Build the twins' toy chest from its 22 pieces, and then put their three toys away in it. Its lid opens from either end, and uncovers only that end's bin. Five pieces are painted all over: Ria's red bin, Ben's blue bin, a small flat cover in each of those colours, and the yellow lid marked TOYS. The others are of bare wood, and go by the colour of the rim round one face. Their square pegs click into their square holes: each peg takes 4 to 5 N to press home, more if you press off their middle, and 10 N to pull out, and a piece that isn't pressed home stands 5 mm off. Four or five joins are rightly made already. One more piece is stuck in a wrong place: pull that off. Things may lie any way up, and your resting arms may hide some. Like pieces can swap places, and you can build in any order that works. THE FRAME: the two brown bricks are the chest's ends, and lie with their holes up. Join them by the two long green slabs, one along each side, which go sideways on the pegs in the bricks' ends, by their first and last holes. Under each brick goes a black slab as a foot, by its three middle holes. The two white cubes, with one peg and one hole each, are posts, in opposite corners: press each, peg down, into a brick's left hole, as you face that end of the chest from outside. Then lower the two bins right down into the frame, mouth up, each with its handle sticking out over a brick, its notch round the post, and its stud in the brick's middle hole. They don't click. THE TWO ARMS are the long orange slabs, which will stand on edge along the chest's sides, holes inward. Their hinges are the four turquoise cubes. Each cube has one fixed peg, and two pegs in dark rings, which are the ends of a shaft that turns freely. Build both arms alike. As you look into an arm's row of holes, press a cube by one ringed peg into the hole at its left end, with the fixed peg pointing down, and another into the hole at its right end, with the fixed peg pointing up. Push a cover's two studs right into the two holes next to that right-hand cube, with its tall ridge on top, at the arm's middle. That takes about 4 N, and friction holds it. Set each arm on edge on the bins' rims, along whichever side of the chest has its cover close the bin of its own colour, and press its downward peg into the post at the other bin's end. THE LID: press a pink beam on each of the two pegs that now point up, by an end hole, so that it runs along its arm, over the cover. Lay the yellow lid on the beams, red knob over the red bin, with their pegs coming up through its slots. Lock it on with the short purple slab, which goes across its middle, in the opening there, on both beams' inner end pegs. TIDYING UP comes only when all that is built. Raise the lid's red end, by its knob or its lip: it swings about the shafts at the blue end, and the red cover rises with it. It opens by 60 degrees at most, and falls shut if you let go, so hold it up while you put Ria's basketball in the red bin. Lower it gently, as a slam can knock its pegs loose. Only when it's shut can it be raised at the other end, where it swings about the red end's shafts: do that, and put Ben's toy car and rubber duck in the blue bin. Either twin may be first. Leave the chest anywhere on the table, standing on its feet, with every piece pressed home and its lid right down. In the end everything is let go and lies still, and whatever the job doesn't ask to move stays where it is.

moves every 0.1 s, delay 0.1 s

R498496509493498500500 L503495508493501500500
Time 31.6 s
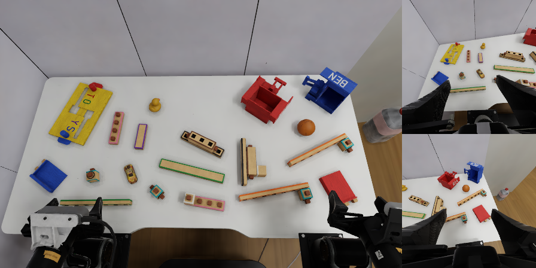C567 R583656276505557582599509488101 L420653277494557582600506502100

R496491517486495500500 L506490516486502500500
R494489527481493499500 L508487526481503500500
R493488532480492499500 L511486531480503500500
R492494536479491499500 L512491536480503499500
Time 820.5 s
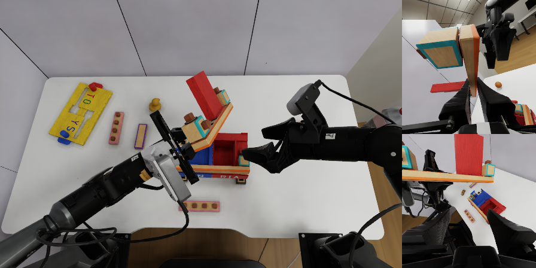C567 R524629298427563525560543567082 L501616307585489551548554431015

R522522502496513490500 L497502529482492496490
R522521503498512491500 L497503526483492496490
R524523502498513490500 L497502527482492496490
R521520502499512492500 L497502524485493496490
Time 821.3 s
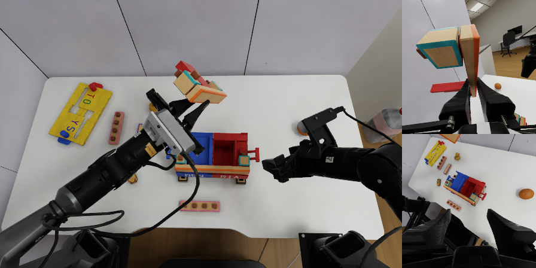C567 R541647296453582533585531543082 L498615324574500567566521428015

R527525501500512490500 L495505525481492493490
R521518502501509492500 L496505520485494495490
R519515502502508493500 L495506520484493494490
R518514502502508493500 L495506522482492494490
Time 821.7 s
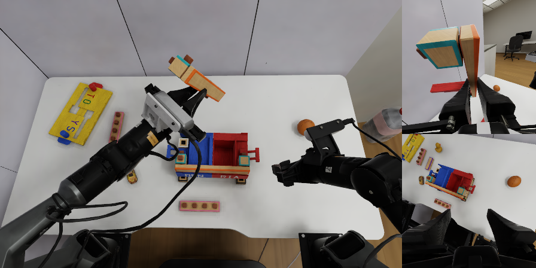C567 R549655294466588535592523531082 L496616330569506572572504431015

R513509503502506495500 L495508525479491492490
R507503504503503498500 L494509525477490491490
R502498504503501500500 L494512523477490490490
R500497504503500500500 L494512522477490490490
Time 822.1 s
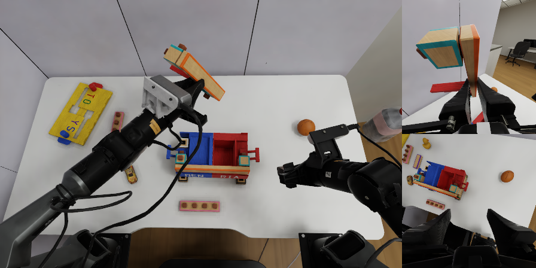C567 R552659294473589536595518526082 L494618337563514577578482440015

R499497504 L495513521478490490490
R500497505 L495514520478490490490
R500498505 L495515518478491490490
R500497505 L495515516477491490490
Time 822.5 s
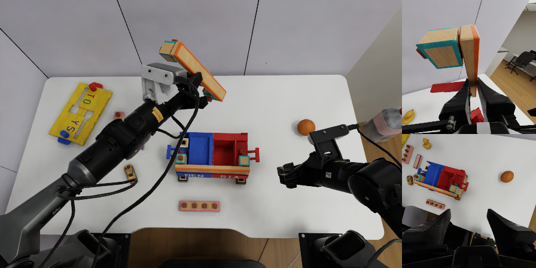C567 R553659294473589536595518526082 L493622343557525579580460455015

R499497504 L496516514477491490490
R499498504 L497517513477491490490
R499497504 L498519511478491491490
R500497505 L498520511478491491490
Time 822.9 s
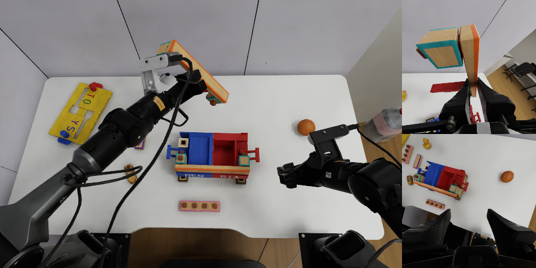C567 R553659294473589536595518526082 L492627348553537577577441475015

R500498505 L498520509478490491490
R500497505 L498520508478490491490
R499497504 L498521506477490491490
R499497504 L498522505477490492490
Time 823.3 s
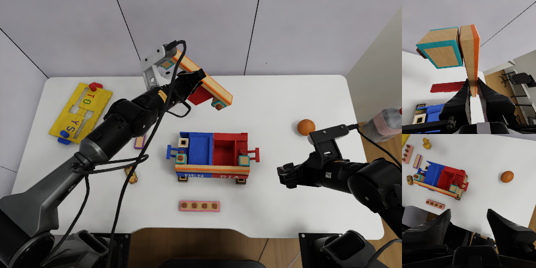C567 R553659294473589536595518526082 L491634350550548573571429498015

R499497505 L499523503477491492490
R500498505 L500523502477490492490
R500497505 L500524500477490492490
R500497504 L500524499477490493490
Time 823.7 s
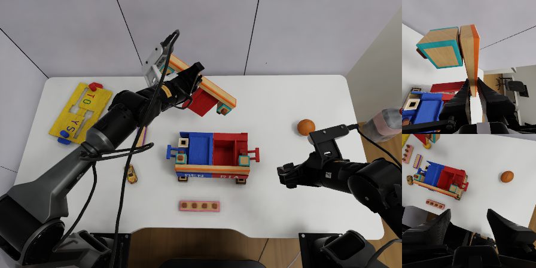C567 R553659294473589536595518526082 L492641351548559565562425523015

R499497504 L500525497476490493490
R499497504 L500525496476490493490
R500497505 L500525495476490494490
R500498505 L501525493476490494490
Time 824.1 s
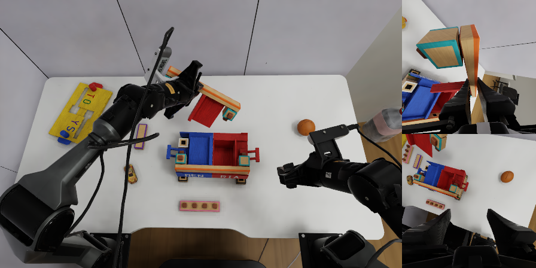C567 R553659294473589536595518526082 L492649350547569555550428547015

R500497505 L501525492476490495490
R499497504 L501526490476490495490
R499498504 L501526489475490496490
R499497504 L500526488475491496490
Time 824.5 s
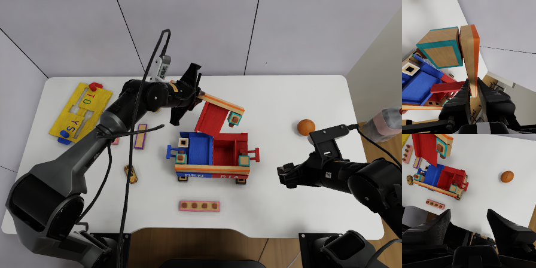C567 R553659294473589536595518526082 L493656348548577543538438569015

R500497505 L500525486475491496490
R500497505 L500525485475491497490
R500497505 L501524483474490498490
R499497504 L501524482474490498490
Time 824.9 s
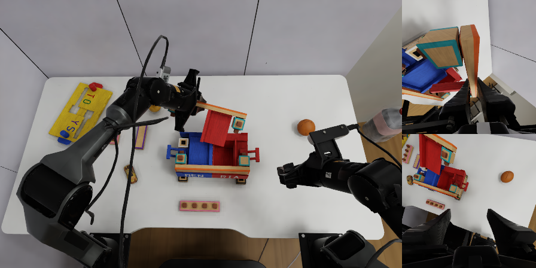C567 R552659294473589536595518526082 L494664344549583528527455585015

R499497504 L500524481473490499490
R500498504 L500522481475491499490
R500498504 L499516484481494500490
R500498504 L498513485483495500490
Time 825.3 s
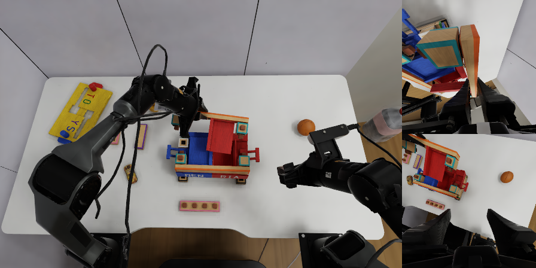C567 R552659294473589537595518526082 L496671339549586513516477596015

R499498503 L498511486484496500490
R499498503 L498511487485496501490
R500498503 L498509488488497501490
R500498503 L498508489490498501490
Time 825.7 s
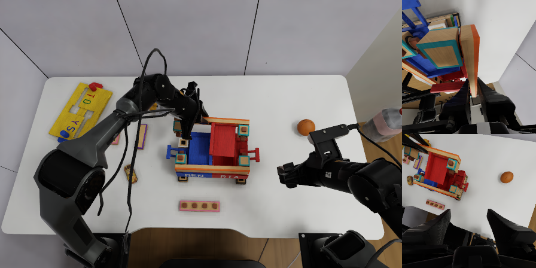C567 R552659294473589537595518526082 L496674337551586505510488599015

R500498503 L497509490491499501490
R500498503 L497511490490499502490
R500498503 L496512489490499502490
R500498503 L496510490491499502490
